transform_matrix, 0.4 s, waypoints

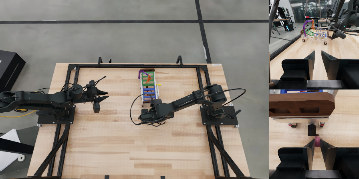R 12 -111 30, 42 3 -91, 7 -100 -1, 13. L 85 185 128, 28 -90 -35, -96 -29 -1, 17. Camera -318 14 1017, 44 1 -90, 1 -100 0
right matrix: 0.906 0.066 0.417 0.012 0.057 -0.998 0.035 -0.111 0.419 -0.008 -0.908 0.030; gripper: 0.013
left matrix: 0.096 -0.956 0.279 0.085 -0.334 -0.295 -0.895 0.185 0.937 -0.007 -0.348 0.128; gripper: 0.017

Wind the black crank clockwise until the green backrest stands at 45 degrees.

right matrix: 0.906 0.064 0.418 0.010 0.059 -0.998 0.025 -0.082 0.419 0.002 -0.908 0.030; gripper: 0.000
left matrix: 0.097 -0.956 0.278 0.085 -0.335 -0.295 -0.895 0.185 0.937 -0.007 -0.349 0.128; gripper: 0.016
